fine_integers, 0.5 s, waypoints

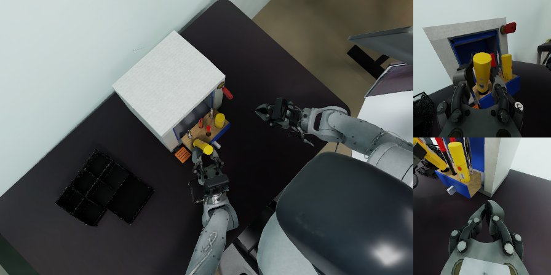R 362 -222 136, 83 48 -29, 51 -86 1, 0. L 394 -2 200, 80 -50 33, -45 -87 -23, 32. Camera 253 126 1334, 14 -13 -98, -70 -71 0
36202,-22230,13648,-22249,-6095,-16467,0,39358,-183,20010,15512,-6539,23415,3233

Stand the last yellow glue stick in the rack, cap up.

35965,-15924,11494,-22900,-5501,-16430,0,39348,-215,19303,15890,-6419,23077,2725
